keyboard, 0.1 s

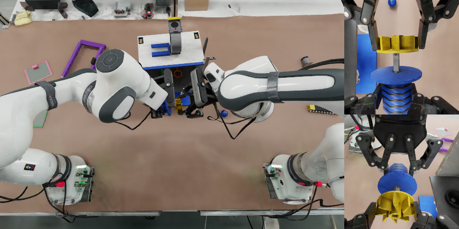R 27 656 282, -71 70 -4, -13 -8 99, 61. L -49 673 277, 25 97 3, 10 1 -99, 45. Camera 935, -1 94 35, 100 1 0

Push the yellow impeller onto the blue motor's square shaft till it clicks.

R> s1 x40 L> x40
